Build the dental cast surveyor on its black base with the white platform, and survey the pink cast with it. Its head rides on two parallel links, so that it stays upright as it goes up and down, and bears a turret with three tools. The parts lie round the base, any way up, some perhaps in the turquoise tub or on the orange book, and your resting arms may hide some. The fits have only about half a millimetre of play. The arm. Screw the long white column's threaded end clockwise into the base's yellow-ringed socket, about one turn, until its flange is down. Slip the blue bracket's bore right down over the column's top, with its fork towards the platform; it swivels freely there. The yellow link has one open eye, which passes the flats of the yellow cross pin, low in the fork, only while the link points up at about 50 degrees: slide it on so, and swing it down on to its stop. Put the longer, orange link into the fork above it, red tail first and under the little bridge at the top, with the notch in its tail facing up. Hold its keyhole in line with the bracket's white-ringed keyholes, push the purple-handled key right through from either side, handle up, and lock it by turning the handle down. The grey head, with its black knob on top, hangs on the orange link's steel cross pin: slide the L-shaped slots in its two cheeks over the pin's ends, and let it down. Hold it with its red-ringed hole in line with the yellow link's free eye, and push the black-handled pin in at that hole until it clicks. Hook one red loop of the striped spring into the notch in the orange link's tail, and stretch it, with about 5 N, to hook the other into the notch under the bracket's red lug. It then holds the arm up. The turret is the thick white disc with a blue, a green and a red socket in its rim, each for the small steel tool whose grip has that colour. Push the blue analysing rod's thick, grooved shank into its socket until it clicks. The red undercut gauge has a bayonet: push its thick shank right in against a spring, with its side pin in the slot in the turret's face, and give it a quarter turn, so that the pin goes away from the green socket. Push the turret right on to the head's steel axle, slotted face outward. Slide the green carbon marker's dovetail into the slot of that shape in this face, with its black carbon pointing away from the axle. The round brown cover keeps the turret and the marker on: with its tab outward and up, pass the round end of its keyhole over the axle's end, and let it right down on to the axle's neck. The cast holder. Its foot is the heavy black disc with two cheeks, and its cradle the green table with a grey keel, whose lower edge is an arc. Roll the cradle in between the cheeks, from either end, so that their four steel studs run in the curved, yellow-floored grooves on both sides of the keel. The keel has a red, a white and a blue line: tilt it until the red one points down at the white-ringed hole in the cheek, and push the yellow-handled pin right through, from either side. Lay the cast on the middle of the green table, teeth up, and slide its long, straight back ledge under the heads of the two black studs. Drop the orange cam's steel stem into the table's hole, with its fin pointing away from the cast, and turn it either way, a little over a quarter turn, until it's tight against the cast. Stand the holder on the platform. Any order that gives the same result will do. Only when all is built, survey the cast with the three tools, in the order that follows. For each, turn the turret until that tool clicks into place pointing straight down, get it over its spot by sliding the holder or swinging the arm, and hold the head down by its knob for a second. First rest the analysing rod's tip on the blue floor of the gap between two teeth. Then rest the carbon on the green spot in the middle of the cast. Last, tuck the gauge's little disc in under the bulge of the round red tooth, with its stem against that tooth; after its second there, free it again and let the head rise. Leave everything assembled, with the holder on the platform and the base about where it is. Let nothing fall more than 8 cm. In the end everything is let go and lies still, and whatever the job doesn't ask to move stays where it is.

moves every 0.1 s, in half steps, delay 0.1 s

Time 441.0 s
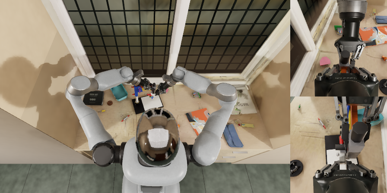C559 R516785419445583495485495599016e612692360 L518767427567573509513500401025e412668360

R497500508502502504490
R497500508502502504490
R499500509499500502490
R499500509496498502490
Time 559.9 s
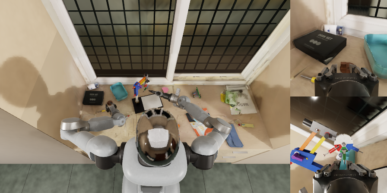C559 R507786435410511543529588538019e617747330 L413820421457551574586500550029e387726328

L502500501500500500477
L502500501500500500486
L502500501500500500486
L503500500500500500486
L501500498
L500502500
L500502500
hold
R509478494504496498500 L501472498
R519454487506492495500 L501444498
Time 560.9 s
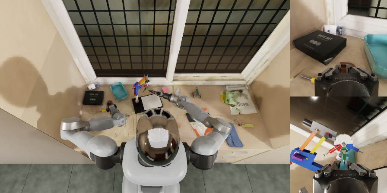C559 R507786435410511542529588538019e618746331 L413820421457551574586500550015e386726328

R530434482514484488507 L506412502503504500490
R532428479518478481507 L514400500504506498490e468468465
R528438485517478483509 L521406498506510499490e472476463
R520452489515480486505 L528420495508512499490
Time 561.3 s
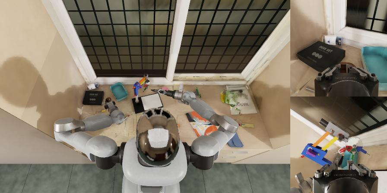C559 R512775431407517533532581550025e624738331 L414803422459549576588500548015e382720324

R515464489514482488500 L526430491508512499490
R511474495509490491500 L518452495506508499490
R509476497509490491500 L521452498507510500490
R509476491511484488500e511454522 L529440496510516500490
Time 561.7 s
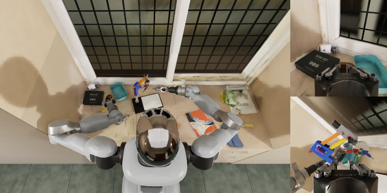C559 R514768429406522525533574558029e627732333 L417792421464546581591498542015e378716319

R515468496514484488500e512446525 L533430494513518499490
R514480500510490490500 L525456493507512500490e488490472
R511482498509490491508 L527458492507514500490e488494472
R511480495511484488508 L535446492513518499490
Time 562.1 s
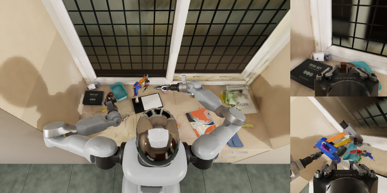C559 R516764427405528516532567568030e628724338 L423780420473540588595495531015e375711314

R513470499512482486506e502450526 L538436490514520500490
R512468501515482486500e499444529 L544440489516522501490
R508470499516480484500 L544440489519524501490
R506476499512484486500 L537456489514520500490
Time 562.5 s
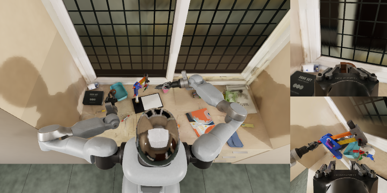C559 R518760425407536508529559576037e628717342 L430769420484530594598494518015e372708309

R504474501513482485500 L538456488513520502490
R508472499517478483500 L547450489518524503490
R505472503512484489500e489450526 L534464490513518502490
R505474503514482488500e485444529 L534468490515518503490
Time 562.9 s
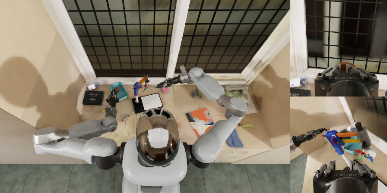C559 R519755424411546499523546586037e626708347 L439758418501517598600495500016e371704304

R507480500517476480500 L548456490524524504490
R501476506512484489500 L530474492515516503490
R500476507512484489500 L527480492514516505490
R508482503515478481500 L543466491523522506490
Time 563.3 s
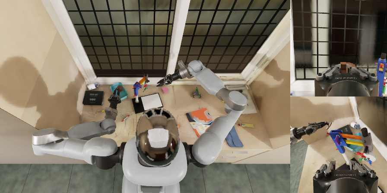C559 R520751424417555492515536592037e623699352 L447751417515505599599498485016e370703302

R499466509519472479500 L550468488526524508490
R500468510519472479500e461434531 L551472489525522510490e504520498
R499472512519474479500e458434529 L552476492525522513490e504528501
R502474514520474478500 L551476494528520512490
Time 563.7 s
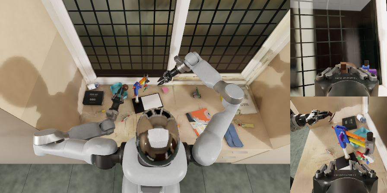C559 R521747424428568485501523597037e616689358 L458744415532488594595510469016e371705303

R498476513519472479500 L549482493529518515490
R496476517519472479500 L549486493527518517490
R495480518519474479500 L548490494529514518490
R492480519521474480500 L549490496530512521490
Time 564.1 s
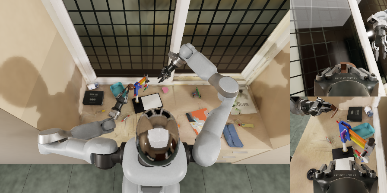C559 R521744426443580483484510598037e607679363 L470739413547474584587528460016e372711306

R491484520519472479500e443448516 L548494497528510522490
R490486522519472479500e435446516 L548496497528508522490
R486492527520474478500 L550500498527504524490e515538510
R484498530520474478500 L548502497525502527490e515536506
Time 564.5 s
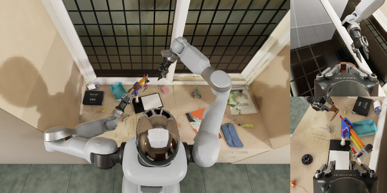C559 R519742429459590485466500594037e595671366 L481738412558466574578550462016e375717310

R471520531515476481500 L548510497524500529490
R463540532513480485500 L548512497523496530490
R470560515507490490500 L550516498520494531490
R476566500 L551514497518494530490
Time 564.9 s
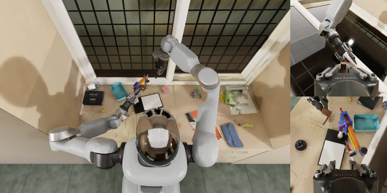C559 R515746435472595490452495588037e583669369 L490739411564467569566570472016e378723312

R492542494 L555520495517492531490
R495516494 L552524495515490530490
L552530495513490531490
Re494486498 L554534496512488532490
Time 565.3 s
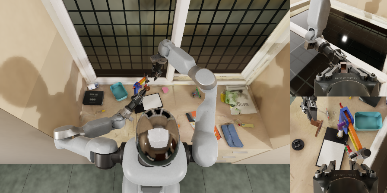C559 R512755435473596490451495587037e581672371 L502745411566475570546588488016e382728316

Re492484497 L553538498509486533490e526540511
L553542498507486532490e532544510
L548548502505484531490
L547552503505484531490
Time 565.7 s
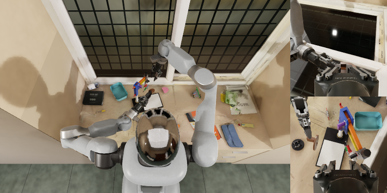C559 R512755435473596490452495587037e580671370 L512753411563486576524597498016e387735319

L532534500503490517490
L523538506501490516490
L522556513501488523490
L528558509501490520490e539548496
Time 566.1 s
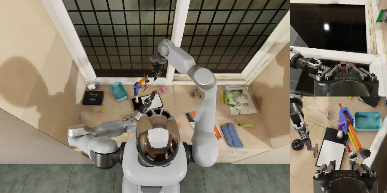C559 R512754435473596490451495587037e580671370 L517760412558492581510599502016e393741323

L515556518501490516490e537550482
L500558524498490510490
Re495488497 L499550526499494509490
Re494488498 L500538522501496508490
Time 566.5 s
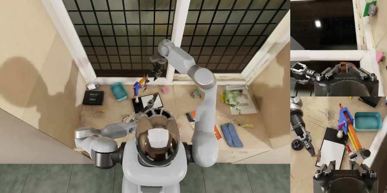C559 R512754435473596490451495587037e580670370 L522773415553499585498600502016e401750322

R504500501 L501526513501496506490e517528475
L495512514e510528465
L489506516
L486498520
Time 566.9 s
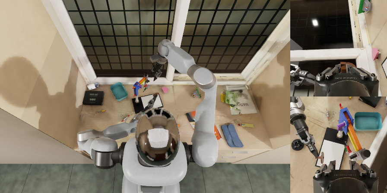C559 R512754435473596490451495587037e579669370 L522778418551501586495600502016e404754319

L492500514
L492498514e504514476
L491498513e505518469
L490502510
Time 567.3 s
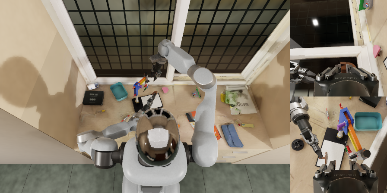C559 R512754435473596490451495587037e579669370 L520777421551500586494600503016e404755317

L495502511
L497500508
L499498504e505510486
Le504510483
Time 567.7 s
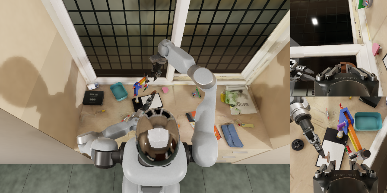C559 R512754435473596490451495587037e579669370 L519778423551501586494600502016e404756315

hold
hold
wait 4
R491502509500490500500
R481504516500482500500
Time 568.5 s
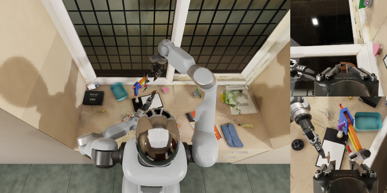C559 R512754435473596490451495587037e579669370 L519777423551501586495600503016e405757313

R475506519500478500500
R473506521501478498500
R475504522501480498500
R475504519506482502500
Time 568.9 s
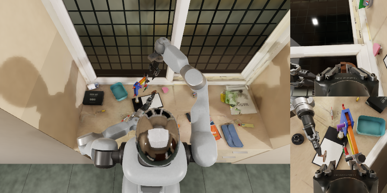C559 R509755438477596487437495578037e569675373 L519777423551501586495600503016e405757313

R475502507503490507500
R488500499
R495500497
R498502499
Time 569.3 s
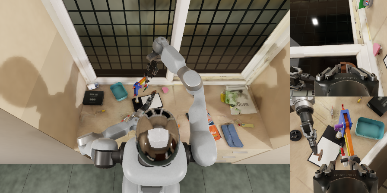C559 R506756440476596488433492574037e566680374 L519777423551501586495600503016e405757313

hold
R491504503504492501500
R489504502504492501500
R490504498e497514500
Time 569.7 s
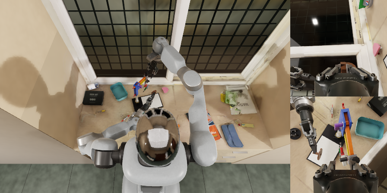C559 R506756441476596489431491572037e566680374 L519777423551501586495600503016e405757313

R495502497e497512500
R493502495
hold
hold
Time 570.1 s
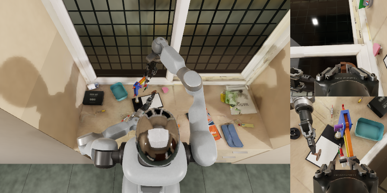C559 R505756441475596489430490571037e566681374 L519777423551501586495600503016e405757313

hold
R513480485500502503500 L479494488500500503490
R528460471504502505500 L459488479499502504490
R542450464503500502500 L445486471497502508490
R543452457498496499500 L445484467498504510490e446464455
R535458456495496497500e540450481 L451484466498504510490e450466453
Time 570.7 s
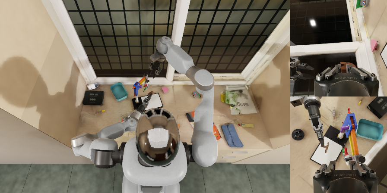C559 R511750437473596491432488572037e579676372 L512776420552503586491600502016e398752311

R524472476507490497500e534448480 L445484464494506515490
R519488494518484495500 L444480461495510521490
R511496491516484499500 L448478466496508519490
R506496495519480501500 L452480467494510523490e448424473
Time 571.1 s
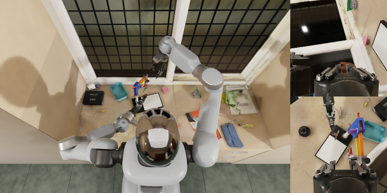C559 R516745431476597494426486566037e588667368 L500773412555514582478597499016e384739303

R504498501526474501500e536464476 L448480466491512530490e447410475
R501500498527472499500e534464475 L448478473492512533490
R505500496528472498500 L457476477493514531490
R501502496527472499500 L459476486493514531490
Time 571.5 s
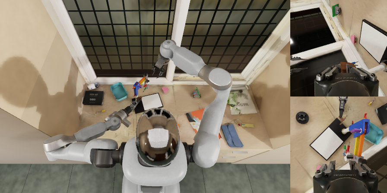C559 R517745432475597508416475548037e595662364 L490771405557532576457590495016e375722299

R501502496526472501500 L460478491493514531490
R499502494526472501500 L464478499493514531490
R501502496527472499500 L464480506492512533490
R498502496527472499500 L465478515493512531490
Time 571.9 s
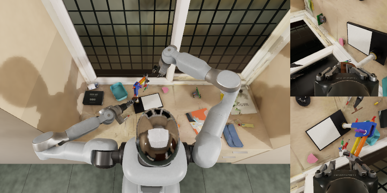C559 R518746434472593522409467525037e603661360 L482768404555550567436577494016e371709298

R498502496526472501500e545516480 L465476519493512531490
R501502496526472501500e548522480 L457474531494512533490
R496502495527472504500 L453468540494512533490
R495504494526472501500 L449468538495506521490
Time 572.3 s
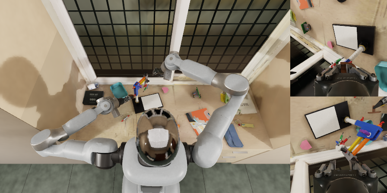C559 R519746435466587535407464499037e611663356 L475765407547567558419559497016e370707301

R496504495526472501500 L448468532499502512490
R496504495526472501500 L463486518
R501508496526474501500 L483492510
R501508496526474501500 L497500500
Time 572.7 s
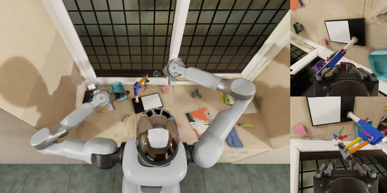C559 R519746437458578545410467473037e619667352 L468760411543571556415552499016e371706303

R501508496525474503500
R500506497526472501500 L496500502
R498506499524474500500
R498506499524474500500
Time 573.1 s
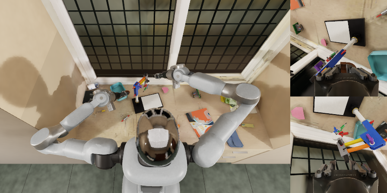C559 R519746438447568551418475449037e625672347 L468760411543571556415552499016e371706303

R500506500526474501500e526534484
R500508500526474501500e524536483
R498506499525474503500
R498504503525474503500
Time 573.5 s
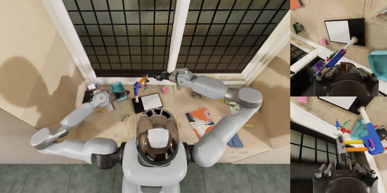C559 R518747440437558552430487430037e629677345 L468760412543571556415552499016e371706303

R503508507526474501500
R489518516520482499500
R478526524512490501500
R475518514507492500500
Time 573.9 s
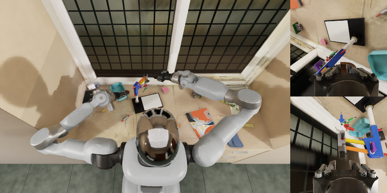C559 R517748442429549551441498419037e630680344 L468760412542571556415552498016e371706303

R480518511
R479514512
R478514511
R482510512
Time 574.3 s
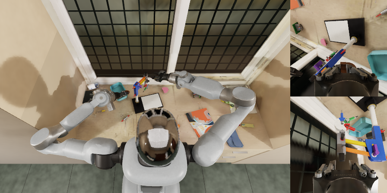C559 R512751445427548549444501417037e626682349 L468760412542571556415552498016e371706303

R486508510
R487506508
R490504508
R488506506
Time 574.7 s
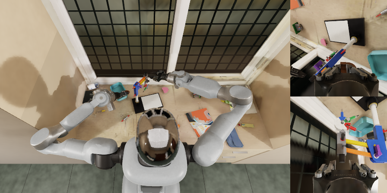C559 R510753447427548549444501417037e624683351 L468760412542571556415552498016e371706303

R488506506
R489504505
R495500504
hold
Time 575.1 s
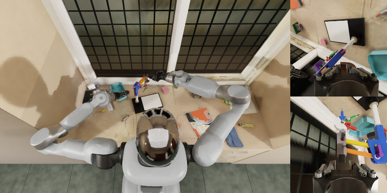C559 R508754448427548549444501417037e622683353 L468760412542571556415552498016e371706303

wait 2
R491504503
R485506507
R481508509
R483508510501498498500
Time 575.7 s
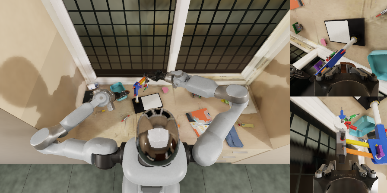C559 R506755449427548549444501417037e621684354 L468760412542571556415552498016e371706303

R483508510
R486508510
R487508508
R492504504
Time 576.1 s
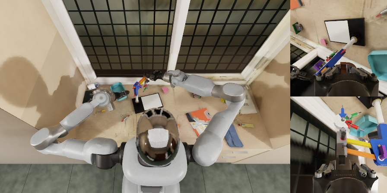C559 R503756451427548549445502417037e618685356 L468760412542571556415552498016e371706303

R493502503
R492504504
R488506506
R488506506
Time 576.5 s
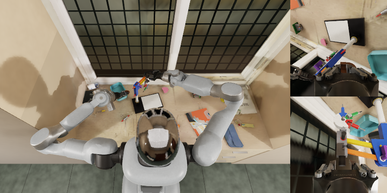C559 R502757452427548549445502417037e616685357 L468760412542571556415552498016e371706303

R493502503
hold
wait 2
R500500500500500500495
R500500500500500500495
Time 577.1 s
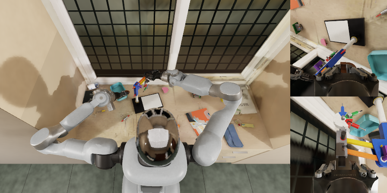C559 R500758453427548549445502417036e615686358 L468760412542571556415552498016e371706303

R500500500500500500494
R500500500500500500494
R500500500500500500494
R500500500500500500494
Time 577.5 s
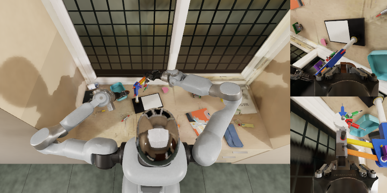C559 R500758453427548549445502417030e615686358 L468760412542571556415552498016e371706303

R500500500500500500494
R500500500500500500494
R500500500500500500494
R500500500500500500494
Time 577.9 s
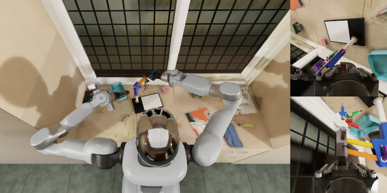C559 R500758453427548549445502417021e615686358 L468760412542571556415552498016e371706303

R498500499500500500494
R498500499500500500495
R498500499498500499495
R498500499498500499507
